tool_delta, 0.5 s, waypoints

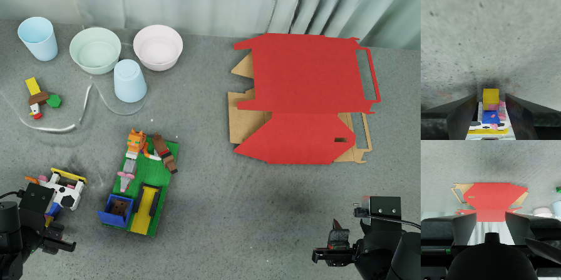R 289 641 133, -1 71 71, -100 1 -1, 45. L -270 831 170, 5 85 52, -96 -10 26, 37. Camera 853, 8 91 40, 100 -8 0

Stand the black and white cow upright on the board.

R500500500500500500501 L501500504501500500477
